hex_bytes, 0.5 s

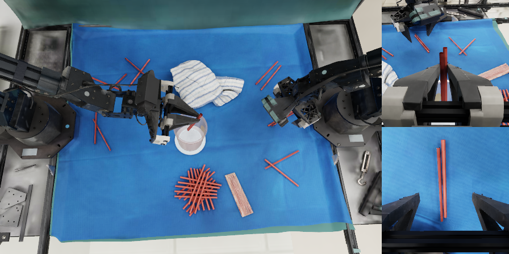R 314 759 304, 0 100 0, -51 0 86, 68. L 14 592 223, 96 27 -6, -6 0 -100, 7. Camera 795, 1 95 32, 100 -1 0

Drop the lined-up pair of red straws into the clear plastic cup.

8078048008017FD8010007F37FE804800800800FFF
